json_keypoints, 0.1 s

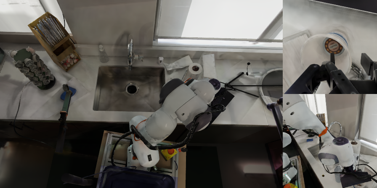R 427 -356 98, 23 -10 -97, -89 38 -25, 51. Camera -188 -7 1278, 43 6 -90, 18 -98 2
{"arm": {"points": [399.7, -343.9, 214.5, 458.7, -369.1, 107.1, 395.9, -342.0, 89.5]}}

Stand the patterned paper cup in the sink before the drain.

{"arm": {"points": [396.8, -343.9, 211.3, 456.4, -369.2, 104.2, 393.2, -342.4, 86.2]}}
